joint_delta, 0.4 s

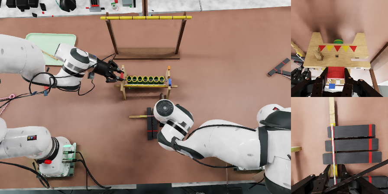R joints 129 31 -50 -138 35 155 143, 166 -65 35, 15 -3 -99, -99 2 -15, 30. L joints 5 8 -39 -142 -81 146 -50, 383 156 149, -3 -71 -71, 100 -4 -1, 41. Camera -90 16 1039, 36 1 -93, -3 -100 -2

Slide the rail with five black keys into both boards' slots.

R479538523524513503497501 L500500500500500500500460
